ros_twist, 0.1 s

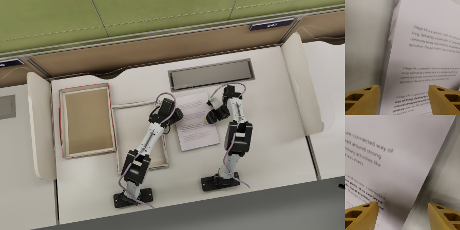R 334 -261 28, -14 40 -90, 26 -87 -43, 52. L 373 -55 74, 19 -40 -89, 25 -86 44, 50. Camera 81 10 1431, 22 -4 -98, -18 -98 0

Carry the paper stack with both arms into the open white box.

right_twist: {linear: {x: 0.000, y: 0.000, z: 0.000}, angular: {x: 0.00, y: 0.00, z: 0.00}}
right_gripper: {position: 0.053}
left_twist: {linear: {x: -0.013, y: 0.000, z: -0.049}, angular: {x: -0.01, y: 0.03, z: -0.02}}
left_gripper: {position: 0.050}
